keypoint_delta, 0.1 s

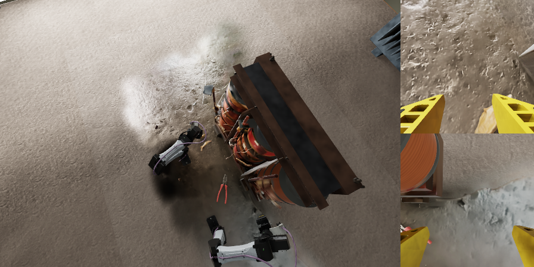R 398 1093 -225, 43 88 21, 44 0 -90, 94. L -17 1324 433, 27 75 61, 96 -20 -19, 53. Camera 1395, 1 96 29, 100 -1 0

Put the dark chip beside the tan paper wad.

R500500500 L472485542457528500446525452
